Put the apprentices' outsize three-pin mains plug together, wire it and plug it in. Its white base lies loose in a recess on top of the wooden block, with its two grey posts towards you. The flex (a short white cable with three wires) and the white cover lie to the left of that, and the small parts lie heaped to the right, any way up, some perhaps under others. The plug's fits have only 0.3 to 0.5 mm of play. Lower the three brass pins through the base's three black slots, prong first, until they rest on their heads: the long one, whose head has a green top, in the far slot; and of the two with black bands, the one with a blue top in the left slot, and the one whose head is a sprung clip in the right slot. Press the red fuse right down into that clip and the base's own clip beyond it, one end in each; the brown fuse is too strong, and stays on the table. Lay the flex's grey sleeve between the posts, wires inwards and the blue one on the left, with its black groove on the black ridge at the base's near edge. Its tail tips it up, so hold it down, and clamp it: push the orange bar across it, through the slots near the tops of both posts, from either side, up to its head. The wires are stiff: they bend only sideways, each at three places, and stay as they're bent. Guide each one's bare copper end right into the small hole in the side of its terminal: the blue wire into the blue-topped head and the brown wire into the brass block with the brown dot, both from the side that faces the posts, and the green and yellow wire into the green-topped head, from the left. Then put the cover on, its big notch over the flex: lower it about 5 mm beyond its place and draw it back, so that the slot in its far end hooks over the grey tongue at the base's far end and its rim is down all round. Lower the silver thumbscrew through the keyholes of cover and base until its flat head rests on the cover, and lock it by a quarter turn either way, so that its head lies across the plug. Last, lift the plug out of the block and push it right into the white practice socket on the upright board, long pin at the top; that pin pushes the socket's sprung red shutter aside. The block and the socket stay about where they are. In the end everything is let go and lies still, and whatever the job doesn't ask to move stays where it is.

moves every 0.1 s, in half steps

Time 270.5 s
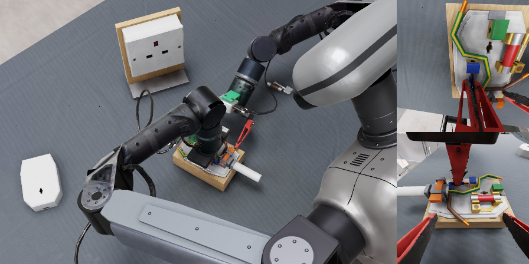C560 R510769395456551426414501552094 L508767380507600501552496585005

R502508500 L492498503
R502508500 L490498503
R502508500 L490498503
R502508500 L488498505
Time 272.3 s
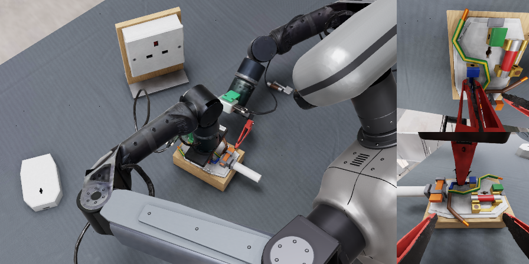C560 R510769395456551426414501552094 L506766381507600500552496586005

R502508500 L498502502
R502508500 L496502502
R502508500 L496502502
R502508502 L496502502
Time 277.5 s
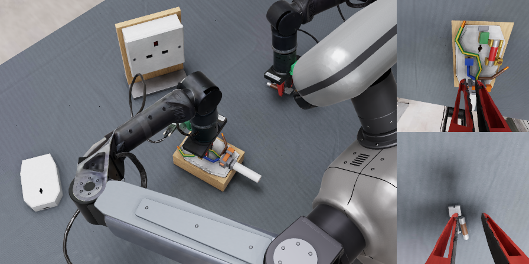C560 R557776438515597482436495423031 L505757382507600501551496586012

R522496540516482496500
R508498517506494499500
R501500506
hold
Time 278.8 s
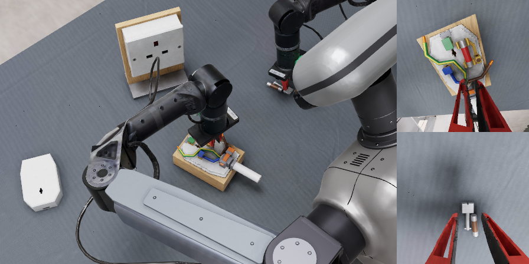C560 R559776442517598487440499420031 L511759389506600502582494557012

L534510541504544502500
L527508533504536502500
L518504522502522502500
L511502511502508500500
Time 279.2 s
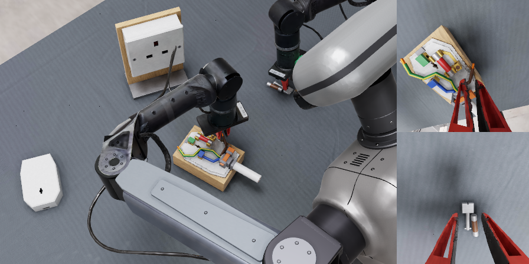C560 R559776442517598487440499420031 L515761394506600502592494538012

L505500508
L502500504
L502500504
L502500504
L502500504
L500500504
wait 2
L502508500
L502514500
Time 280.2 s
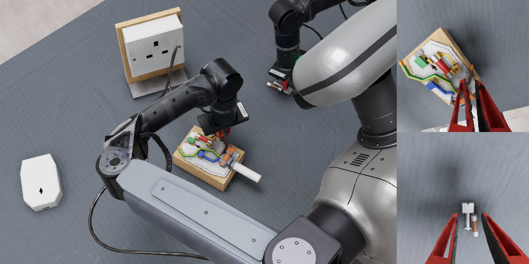C560 R559776442517598487440499420031 L515761394506600503592493538012

L502516496502502498500
L500514498
L498514498
L496514496
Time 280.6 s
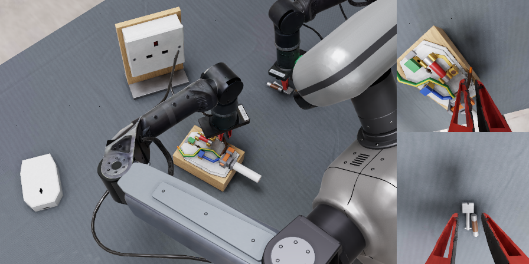C560 R559776442517598487440499420031 L516764394507600504593492537012

L496508496
L494506499
L494508501
L494508499
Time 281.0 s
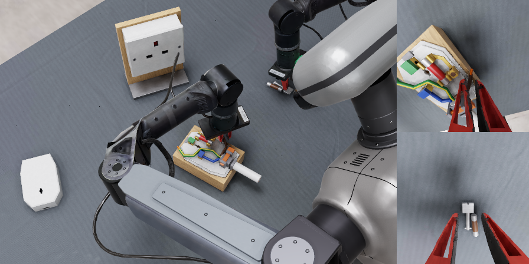C560 R559776442517598487440499420031 L516766394507600504593492537012

L496508498
L496506500
L498508498
L498504498
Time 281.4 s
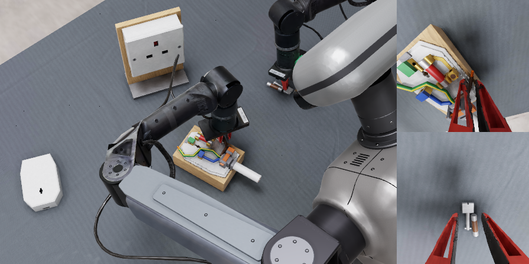C560 R559776442517598487440499420031 L516767394507600504593492537012

hold
hold
hold
L498500500500500500488
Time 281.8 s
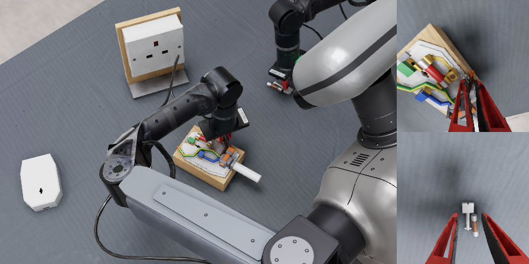C560 R559776442517598487440499420031 L516767394507600504593492537009

L498500500502500500488
L498500500500500500495
L498500500500500500495
L498500500500500502495
L498500496500490500495
L498498496500482500495
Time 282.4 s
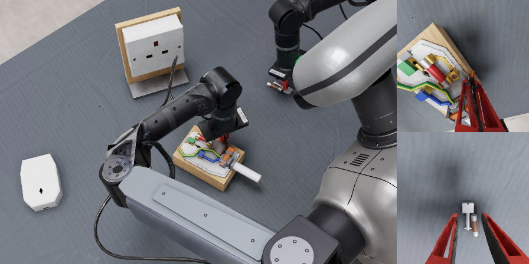C560 R559776442517598487440499420031 L515767394507600504591492541005

L497500494500480500495
L499500494500486500495
L499500494500482500495
L499500492500472500495
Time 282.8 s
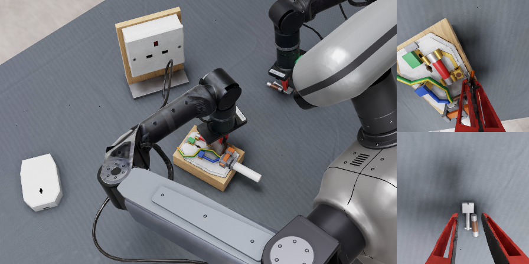C560 R559776442517598487440499420031 L514767394506600506583492555005

L501500492500480500495
L501500492500478500495
L501500492498470500495
L501500492500468500495
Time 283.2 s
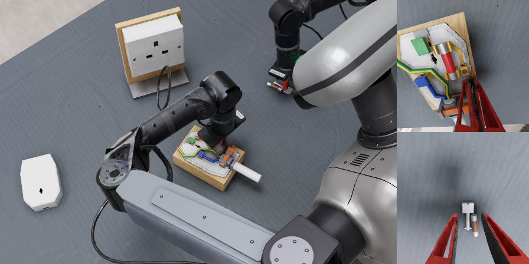C560 R559776442517598487440499420031 L514767393504600507570492571005

L501500492500466498495
L501500492500466498495
L499500492500466500495
L499500494500482500495
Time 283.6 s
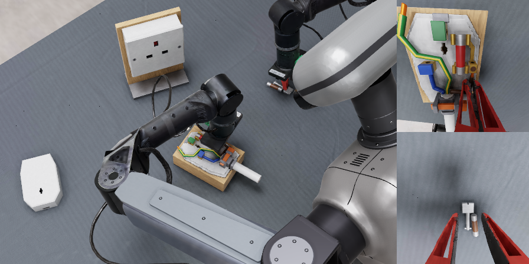C560 R559776442517598487440499420031 L514767392503600508551491585005

L502500496
L502500496
L502500496
L502500496
hold
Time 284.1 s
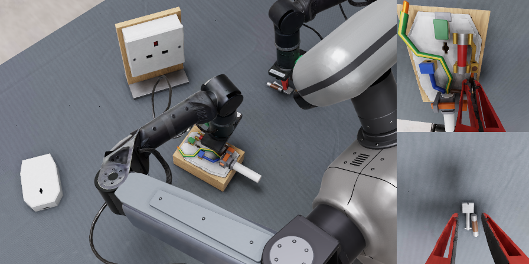C560 R559776442517598487440499420031 L514767392503600508551491586005

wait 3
L502498502
L503498506500502500495
L501498506
L498498504
hold
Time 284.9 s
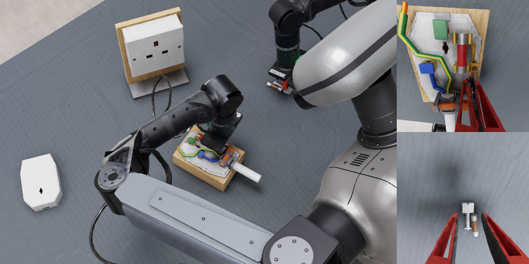C560 R559776442517598487440499420031 L514767392503600508552491585005

L496500502
L496500502
L496500502
L494500505
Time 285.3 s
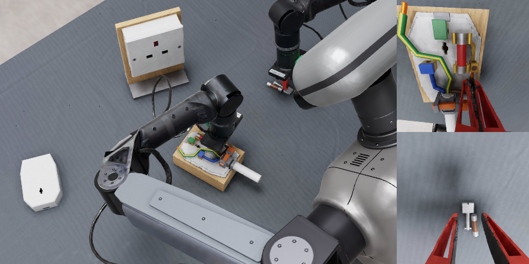C560 R559776442517598487440499420031 L514767392503600508552491585005

L494500505
L492500505
L492500505
L494500505
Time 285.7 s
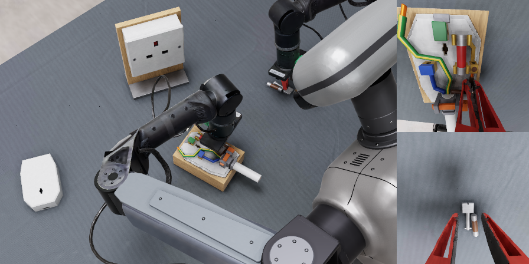C560 R559776442517598487440499420031 L514767392503600508552491585005

L494500505
L494500505
L494498505
L496500502
L496500502
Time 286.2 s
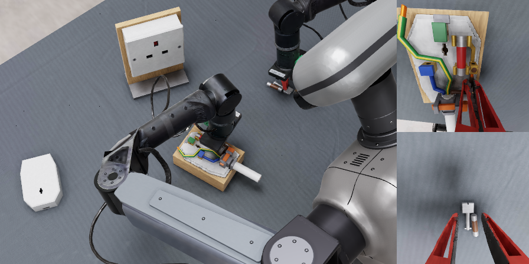C560 R559776442517598487440499420031 L514767392504600508552491585005

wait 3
L496498502
L496498502
L494498503
L492498505
L492498505
L490498505
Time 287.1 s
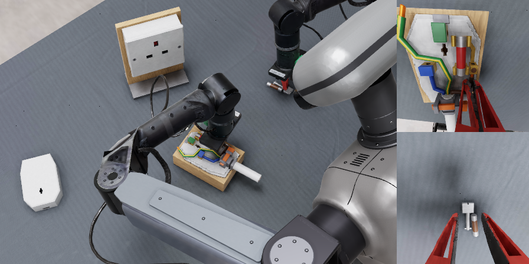C560 R559776442517598487440499420031 L514767392505600507552491585005

L492498505
L492498505
L492498505
L492498505
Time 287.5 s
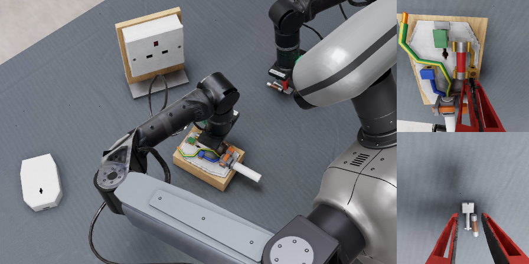C560 R559776442517598487440499420031 L513767393504600508552491585005

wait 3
L500500498
L498500500
L496500502
hold
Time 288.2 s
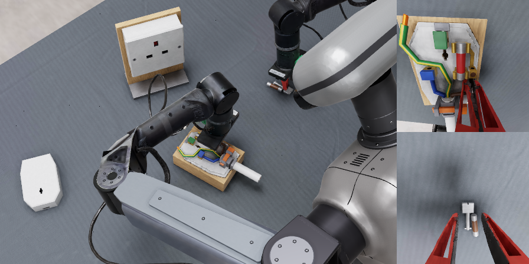C560 R559776442517598487440499420031 L512767393504600508552491585005

L496500502
L494500503
L496500500
L496500500
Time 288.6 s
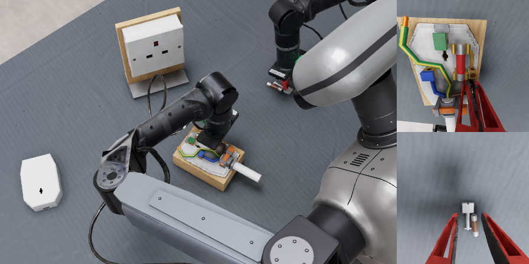C560 R559776442517598487440499420031 L512767393504600508552491585005

L496500500
L496500500
L496500500
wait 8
L498500500
L500500500500500500514
L500500500500500500507
hold
L512502497
